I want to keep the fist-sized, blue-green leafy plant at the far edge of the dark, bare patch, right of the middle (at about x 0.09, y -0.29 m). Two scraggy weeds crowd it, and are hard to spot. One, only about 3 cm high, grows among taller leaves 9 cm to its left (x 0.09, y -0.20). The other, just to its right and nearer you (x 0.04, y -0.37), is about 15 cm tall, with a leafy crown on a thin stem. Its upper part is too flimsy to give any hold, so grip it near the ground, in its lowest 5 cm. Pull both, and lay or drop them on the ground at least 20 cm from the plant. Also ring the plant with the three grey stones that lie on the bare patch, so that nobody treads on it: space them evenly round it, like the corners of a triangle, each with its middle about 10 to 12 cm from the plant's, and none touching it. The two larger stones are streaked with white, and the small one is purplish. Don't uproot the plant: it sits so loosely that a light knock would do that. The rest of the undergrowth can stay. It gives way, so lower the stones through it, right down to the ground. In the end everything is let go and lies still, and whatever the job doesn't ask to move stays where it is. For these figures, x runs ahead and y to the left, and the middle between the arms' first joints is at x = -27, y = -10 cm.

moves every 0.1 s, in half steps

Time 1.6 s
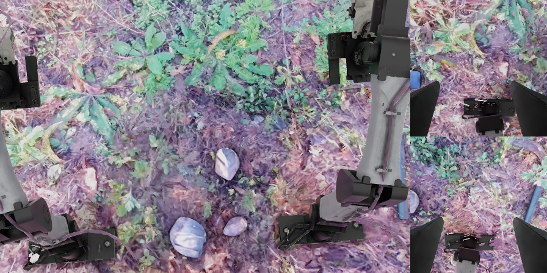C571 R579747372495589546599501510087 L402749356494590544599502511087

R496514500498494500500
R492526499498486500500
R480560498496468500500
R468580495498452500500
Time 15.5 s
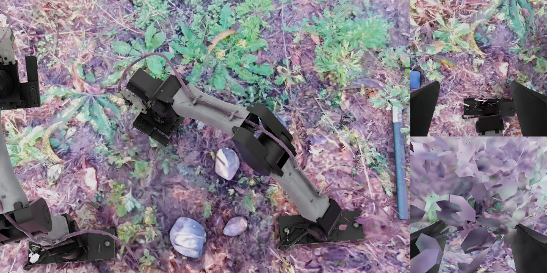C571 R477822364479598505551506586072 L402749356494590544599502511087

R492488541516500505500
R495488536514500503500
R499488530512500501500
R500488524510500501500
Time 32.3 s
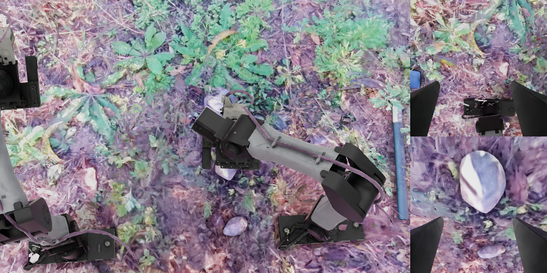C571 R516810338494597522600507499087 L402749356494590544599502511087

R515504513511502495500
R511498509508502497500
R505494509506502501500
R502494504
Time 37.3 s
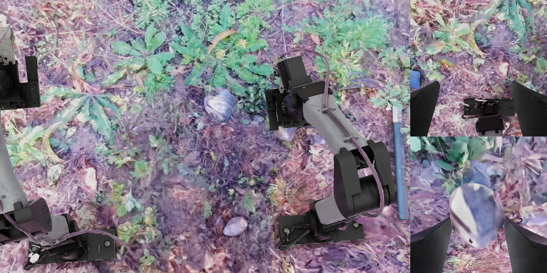C571 R554814367492596526599504514064 L402749356494590544599502511087

R497562494497480506490
R492542497499488506490
R490526503501492506490
R490512503501496506490
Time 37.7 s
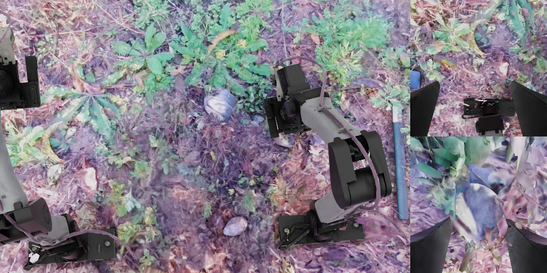C571 R554823365490597522597505522064 L402749356494590544599502511087

R490504503501498506490
R489498505503498506490
R489498505503498506490
R489498505503498506490
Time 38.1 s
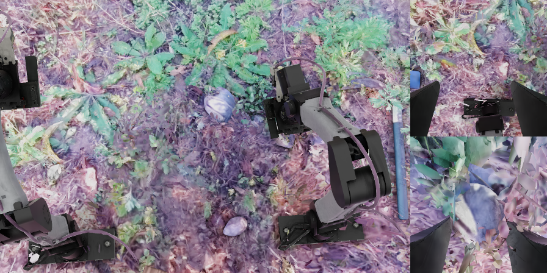C571 R554824365490597522597505522064 L402749356494590544599502511087

R489496505503498506490
R492496503502498504519
R494496501502500504519
R496496502502500502517
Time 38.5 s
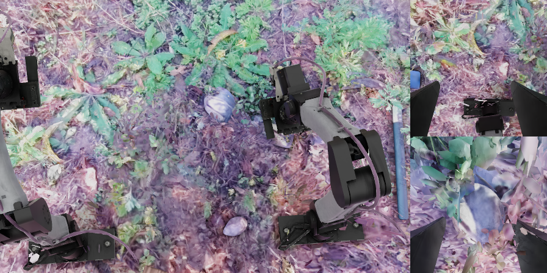C571 R553824366488597523597507523081 L402749356494590544599502511087

R498496502
hold
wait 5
R502486498
R503474494
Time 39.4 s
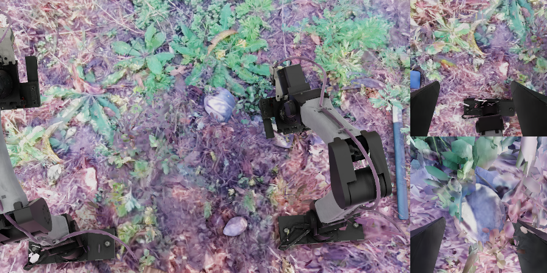C571 R553823365487596523597508523081 L402749356494590544599502511087

R507450489
R507432489
R509398495506500501500
R508374497510500503500
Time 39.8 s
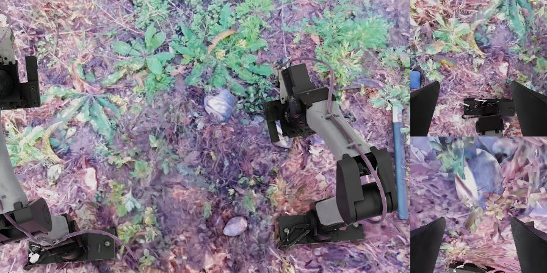C571 R555812359488598519597507522081 L402749356494590544599502511087

R494378479508478501500
R478394460506456501500
R457438440500430496500
R442468430499414494500
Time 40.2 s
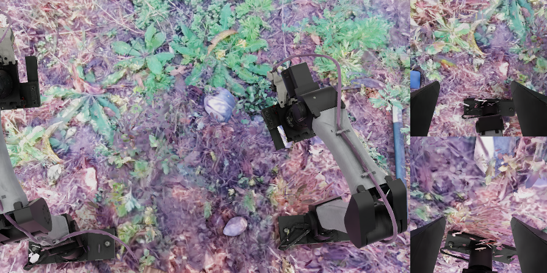C571 R552798350486598516590506544081 L402749356494590544599502511087

R437484424497406492500
R439490420497404492500
R443494418497404490496
R446498415497406488500
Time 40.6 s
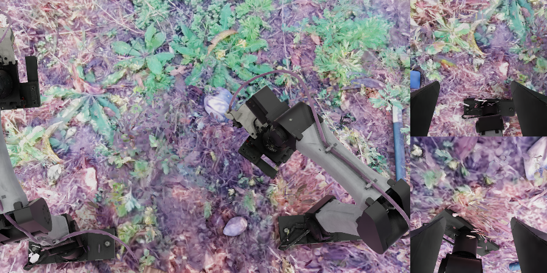C571 R541796336484599506555504583079 L402749356494590544599502511087

R448500413499406486500
R450500413501408484500
R454500415506410482500
R451500419508410483500
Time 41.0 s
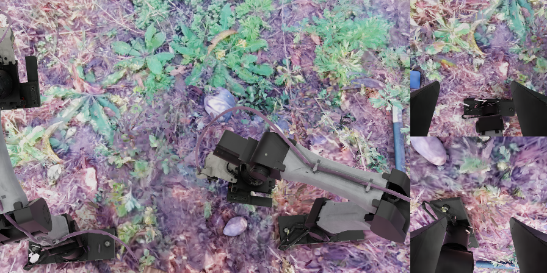C571 R533797319490599498505503600078 L402749356494590544599502511087

R447498425510410483500
R443494426513410485500
R444510434513416489500
R447526441515424491500
